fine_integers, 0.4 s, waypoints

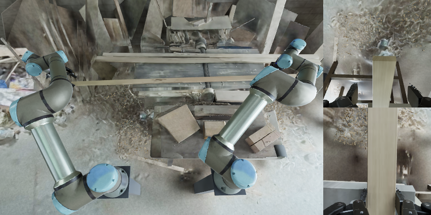R 705 -781 21, 0 0 -100, -100 -1 0, 42. L 697 675 31, 1 -57 -82, 100 1 0, 74. Camera -97 48 1047, 48 -1 -88, -2 -100 0
70549,-78105,2067,22285,-22140,11,4184,69659,67460,3075,18665,18805,-5819,7442

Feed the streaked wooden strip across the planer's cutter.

70462,-79877,1816,22281,-22125,1,91,69486,67762,1647,18626,18788,-5919,7506
